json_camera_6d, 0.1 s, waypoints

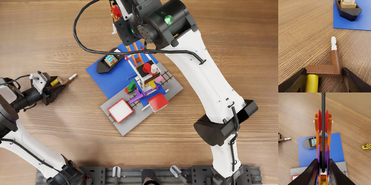R -30 -187 651, -30 -25 92, 86 -49 15, 15. L -325 -39 939, 67 -46 58, 69 68 -26, 45. Camera 890, -1 -31 -95
{"right": {"position": [-0.030, -0.187, 0.651], "rotation": [-0.413, -0.836, -0.362, 0.859, -0.489, 0.149], "gripper": 0.015}, "left": {"position": [-0.325, -0.039, 0.939], "rotation": [0.277, -0.572, -0.772, 0.685, 0.681, -0.258], "gripper": 0.045}}

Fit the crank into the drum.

{"right": {"position": [-0.030, -0.187, 0.651], "rotation": [-0.405, -0.836, -0.369, 0.862, -0.484, 0.152], "gripper": 0.000}, "left": {"position": [-0.326, -0.052, 0.908], "rotation": [0.293, -0.561, -0.774, 0.687, 0.687, -0.237], "gripper": 0.000}}
